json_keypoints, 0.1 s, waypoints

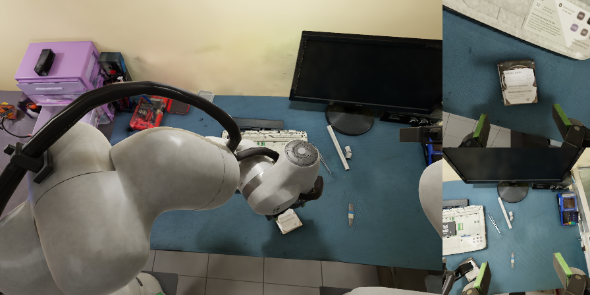R 349 -361 412, 50 -1 -87, 3 -100 2, 88. L 270 -115 83, -6 -4 -100, 51 -86 0, 88. Camera -3 -5 983, 47 10 -88, 9 -99 -7
{"right": {"points": [289.9, -360.3, 516.1, 347.9, -307.3, 410.7, 351.0, -414.8, 413.2]}, "left": {"points": [277.7, -110.5, 203.0, 298.0, -161.0, 83.3, 242.9, -68.7, 83.3]}}

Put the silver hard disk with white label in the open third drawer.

{"left": {"points": [277.3, -109.5, 196.6, 298.2, -160.1, 77.1, 242.9, -67.8, 76.7]}}
